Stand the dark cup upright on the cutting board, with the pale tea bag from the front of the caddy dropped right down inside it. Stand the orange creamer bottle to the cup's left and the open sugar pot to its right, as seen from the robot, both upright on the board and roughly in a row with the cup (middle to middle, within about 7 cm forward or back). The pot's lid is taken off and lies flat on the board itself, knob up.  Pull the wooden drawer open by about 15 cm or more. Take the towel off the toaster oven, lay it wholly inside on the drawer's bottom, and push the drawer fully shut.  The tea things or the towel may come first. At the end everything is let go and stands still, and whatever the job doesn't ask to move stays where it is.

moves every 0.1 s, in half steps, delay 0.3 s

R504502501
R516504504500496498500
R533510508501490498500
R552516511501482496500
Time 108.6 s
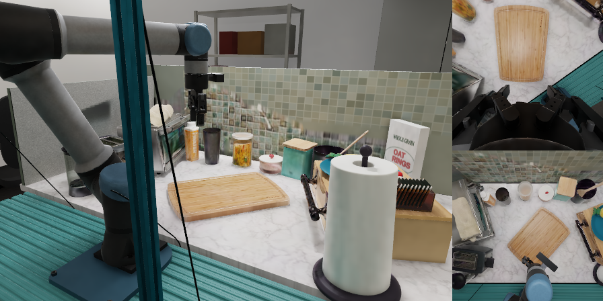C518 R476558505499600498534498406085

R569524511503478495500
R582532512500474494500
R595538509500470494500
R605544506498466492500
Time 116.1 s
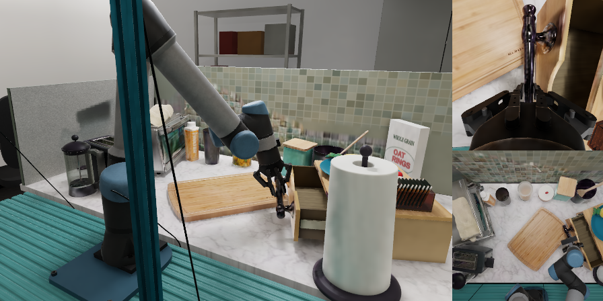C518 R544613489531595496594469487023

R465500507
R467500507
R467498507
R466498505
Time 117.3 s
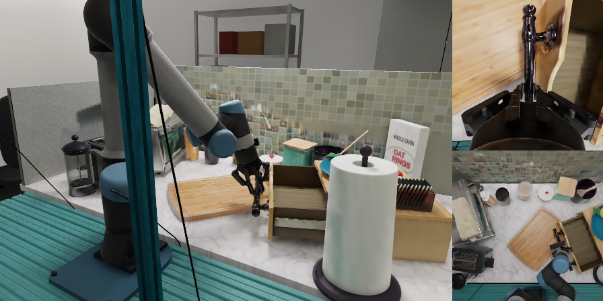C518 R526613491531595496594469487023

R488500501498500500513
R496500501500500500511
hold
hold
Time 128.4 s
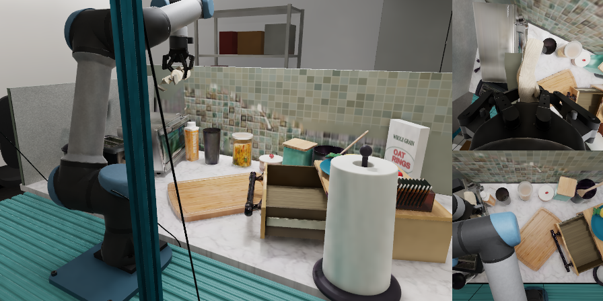C518 R451526589500600499599500486031

R500492500
R500494500
hold
hold
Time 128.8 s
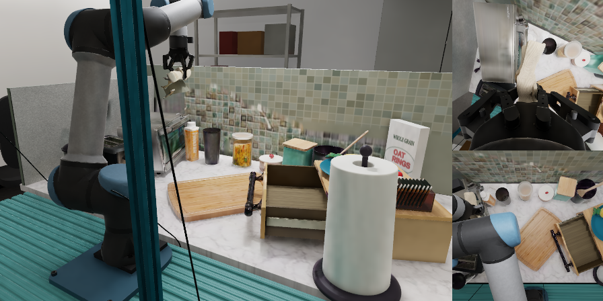C518 R451526589500600500599500486031

hold
hold
hold
hold
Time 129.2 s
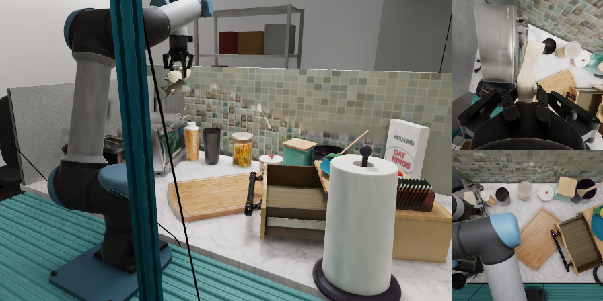C518 R451526589500600500599500486031

hold
hold
hold
hold
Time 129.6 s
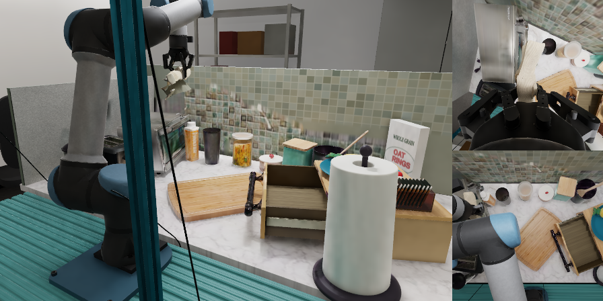C518 R451526589500600500599500486031

hold
hold
hold
hold
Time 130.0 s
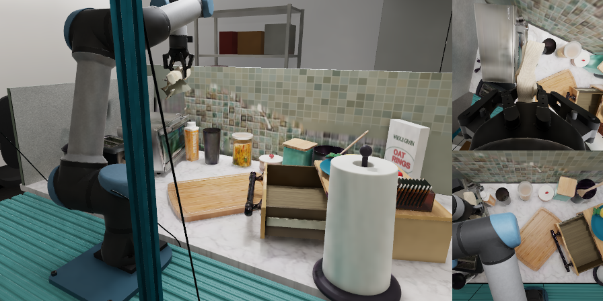C518 R451526589500600500599500486031

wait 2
R516506498
R556520494
R616542485
R673566468
R720588441
R749604407
R762614371
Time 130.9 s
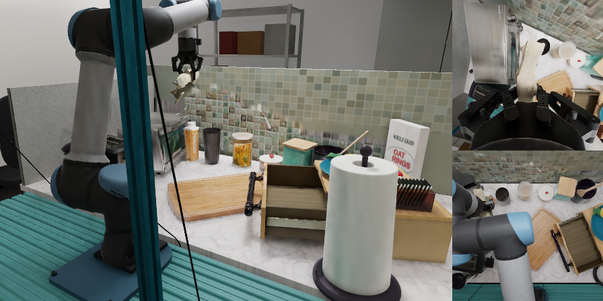C518 R465530588500600501599500486031

R666578406
R660582383
R671596347
R648584361
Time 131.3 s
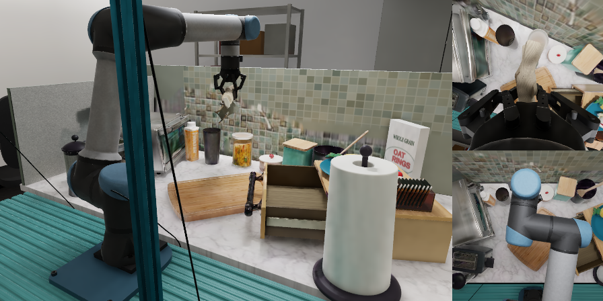C518 R509547571500600501599500486031

R625580352
R619588327
R641612268
R600600286
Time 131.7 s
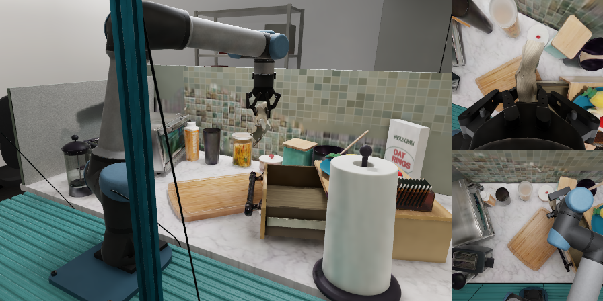C518 R537561548501600501599500486031

R566584316
R538564358
R516540411
R503522462
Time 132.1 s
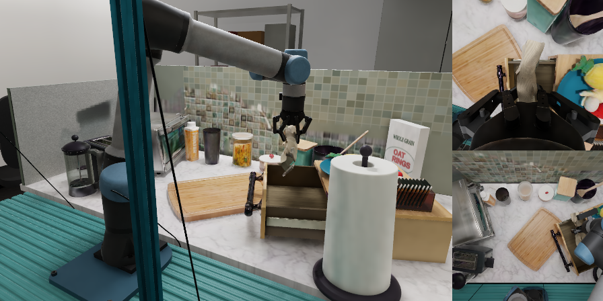C518 R558578511501600500599499486031

R496510491
R494508500
R494508500
R494508500
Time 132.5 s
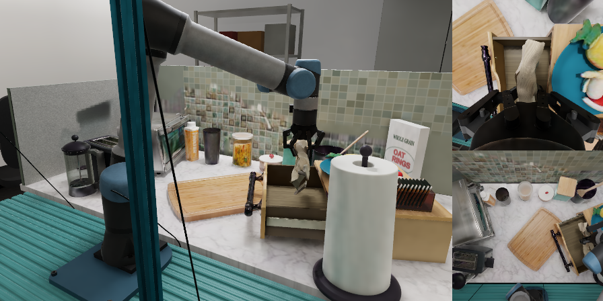C518 R563584496501600500599499486031

R494508500
R496506499
R498504499
R498504500
hold
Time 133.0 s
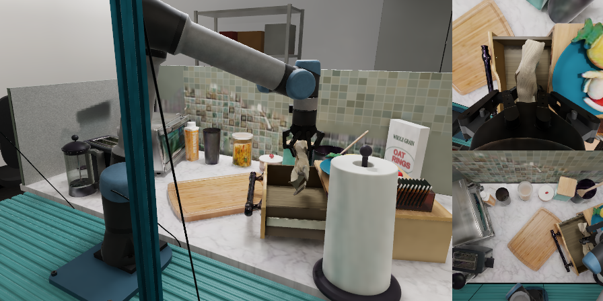C518 R562584495500600500599500486031

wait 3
R500514500
R500526500
R500534500
R500532500
R500532500
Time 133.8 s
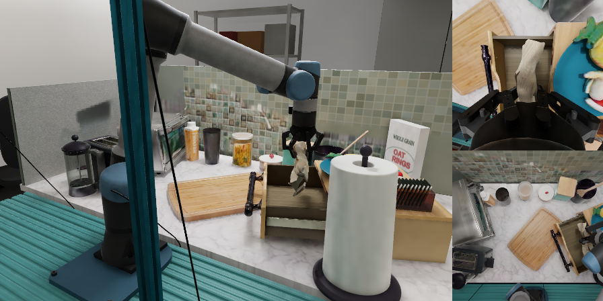C518 R562586496500600500599500486031

R500532500
R500534500
R500530500
R500530500
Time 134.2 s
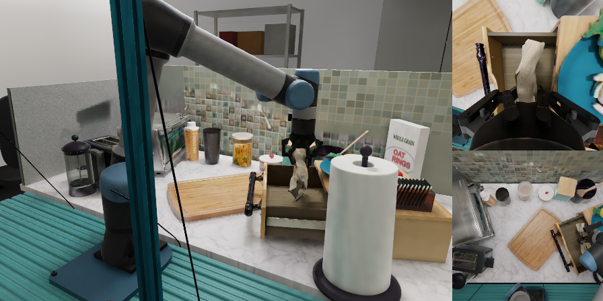C518 R562592496500600500599500486031

R502530500
R502534500
R500534500
R500534500
